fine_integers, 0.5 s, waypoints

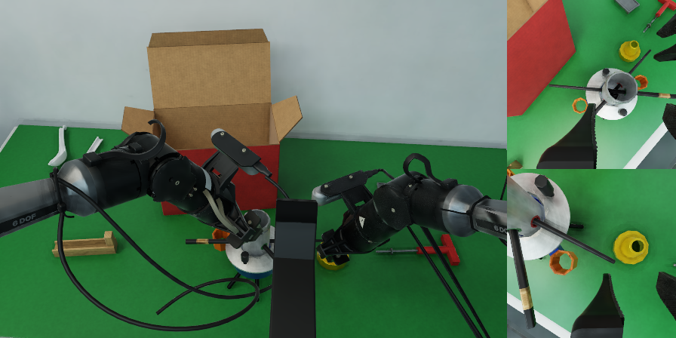R 277 -119 105, 32 21 -92, 51 -86 -1, 51. L 260 56 197, 39 -39 -84, -72 -69 -1, 75. Camera -196 11 752, 71 3 -70, 5 -100 0
27705,-11933,10523,-28672,-7884,-5646,5141,26000,5606,19661,25884,-11141,7817,7456

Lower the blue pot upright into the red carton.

30540,-12539,9423,-28827,-7739,-5785,5201,26207,5314,19755,25796,-10997,7914,7514
